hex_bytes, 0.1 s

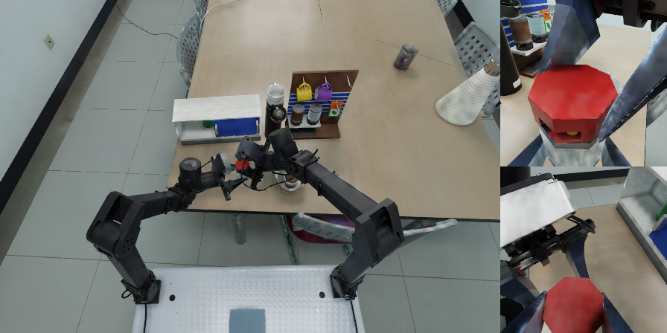R -39 748 439, -77 58 26, 31 -1 95, 44. L -45 799 437, 91 21 35, 36 0 -93, 44. Camera 921, -2 87 50, 100 2 0

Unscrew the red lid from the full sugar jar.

8008018008897F779EA0E8027F68077687FB826A1D
